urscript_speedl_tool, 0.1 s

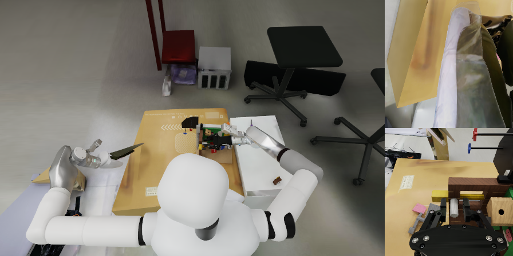R 60 1077 643, -97 25 5, 5 0 100, 25. L -406 1137 527, 47 86 21, 83 -51 23, 70. Camera 1250, -1 83 56, 100 1 0

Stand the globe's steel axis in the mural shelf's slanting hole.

speedl(in_tool([-0.011, -0.006, -0.126, 0.08, -0.05, -0.02]), a=5) # right
rq_move(161) # right
speedl(in_tool([0.000, 0.000, 0.000, 0.00, 0.00, 0.00]), a=5) # left
rq_move(0) # left
